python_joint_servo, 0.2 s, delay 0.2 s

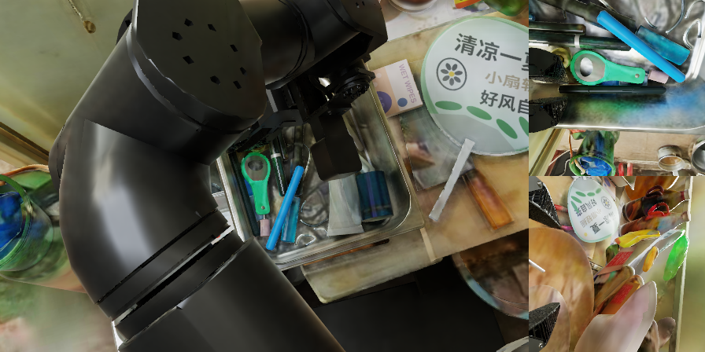R joints 23 -24 -71 -152 3 75 96, 267 -438 278, 75 32 -58, 39 -92 -2, 92. L joints 72 154 41 -91 -8 -21 -75, 425 265 47, -3 52 -85, -6 85 53, 15. Camera 167 290 757, 27 -8 -96, -24 -97 1
right.servo_j([0.394, -0.415, -1.236, -2.652, 0.057, 1.310, 1.680])
right.gripper.move(0.092)
left.servo_j([1.261, 2.686, 0.714, -1.585, -0.140, -0.368, -1.311])
left.gripper.move(0.015)

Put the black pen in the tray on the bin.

left.servo_j([1.276, 2.694, 0.712, -1.574, -0.146, -0.365, -1.304])
left.gripper.move(0.016)
